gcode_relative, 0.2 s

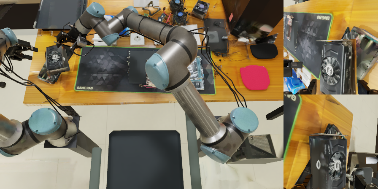R 429 420 138, -16 69 -71, -16 69 71, 75. L 389 580 141, 18 -69 -70, -17 68 -71, 72. Camera -254 5 1121, 38 1 -92, 0 -100 -1

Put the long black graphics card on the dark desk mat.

T1 G91 G1 X-2.5 Y7.2 Z-8.0 A0.0 B0.0 C0.2 S33.9
T2 G91 G1 X1.2 Y-5.8 Z-7.8 A0.0 B0.1 C-0.8 S32.1
